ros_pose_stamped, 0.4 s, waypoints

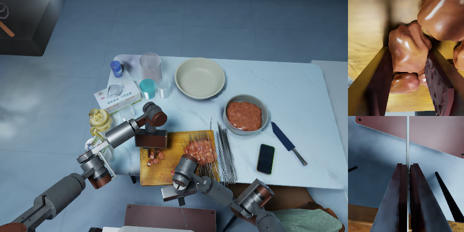R 269 -42 40, 0 0 -100, -31 95 0, 2. L 464 106 42, -39 0 -92, -1 -100 0, 23. Camera 42 -32 1258, 47 3 -88, 6 -100 0
right_pose: {position: {x: 0.2688, y: -0.0423, z: 0.0404}, orientation: {x: 0.155, y: -0.988, z: 0.000, w: 0.001}}
right_gripper: {position: 0.0018}
left_pose: {position: {x: 0.4638, y: 0.1062, z: 0.0419}, orientation: {x: 0.980, y: -0.004, z: -0.199, w: 0.001}}
left_gripper: {position: 0.0230}

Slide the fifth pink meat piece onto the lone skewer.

right_pose: {position: {x: 0.2685, y: -0.0425, z: 0.0402}, orientation: {x: 0.148, y: -0.989, z: 0.000, w: 0.002}}
right_gripper: {position: 0.0000}
left_pose: {position: {x: 0.4638, y: 0.1062, z: 0.0459}, orientation: {x: 0.980, y: -0.005, z: -0.197, w: 0.002}}
left_gripper: {position: 0.0177}
